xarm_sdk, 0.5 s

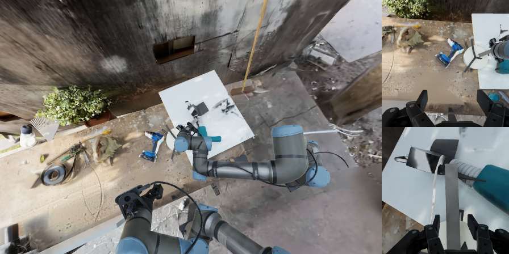R 614 144 103, 41 -30 -86, -89 -35 -30, 53. L 374 445 424, 45 -1 -89, -1 -100 1, 88. Camera 349 237 1093, 26 -13 -96, -45 -89 -1
right.set_servo_cartesian([613.9, 144.1, 102.5, -160.7, -24.0, -76.4])
right.set_gripper_position(516)
left.set_servo_cartesian([373.6, 444.8, 423.7, 179.4, -27.0, -0.4])
left.set_gripper_position(850)

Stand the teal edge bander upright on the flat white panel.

right.set_servo_cartesian([620.3, 138.8, 90.0, -160.7, -24.1, -76.4])
right.set_gripper_position(511)
